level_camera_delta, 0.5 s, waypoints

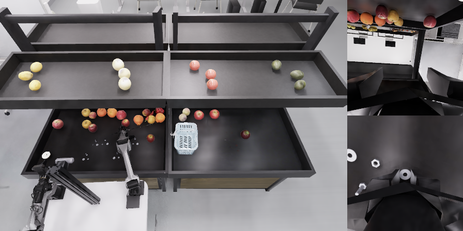R -432 1612 880, 1 100 -1, -95 0 -32, 19. L -902 1351 590, -12 15 98, -99 9 -13, 86. Camera 1627, 0 80 60, 100 0 0

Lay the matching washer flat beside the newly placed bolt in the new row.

R493460382499486500494 L500500500
